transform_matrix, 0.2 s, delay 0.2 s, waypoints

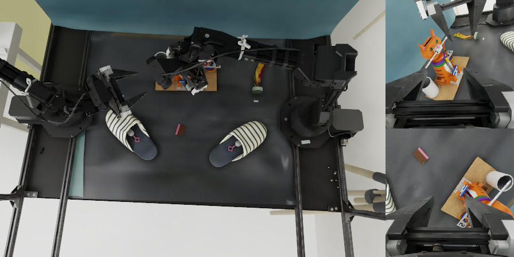R 56 16 231, -6 21 -98, 82 57 7, 49. L 32 146 247, 51 -82 -24, -84 -43 -32, 58. Camera -269 -23 943, 23 0 -97, 4 -100 1
right matrix: -0.572 0.818 -0.063 0.056 0.793 0.571 0.212 0.016 0.209 0.071 -0.975 0.231; gripper: 0.049
left matrix: -0.157 -0.845 0.511 0.032 -0.368 -0.430 -0.824 0.146 0.917 -0.318 -0.243 0.247; gripper: 0.058

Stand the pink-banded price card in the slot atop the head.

right matrix: -0.795 0.604 -0.050 0.002 0.598 0.796 0.100 0.021 0.101 0.050 -0.994 0.175; gripper: 0.050
left matrix: -0.071 -0.893 0.444 -0.004 -0.101 -0.436 -0.894 0.168 0.992 -0.108 -0.060 0.256; gripper: 0.064
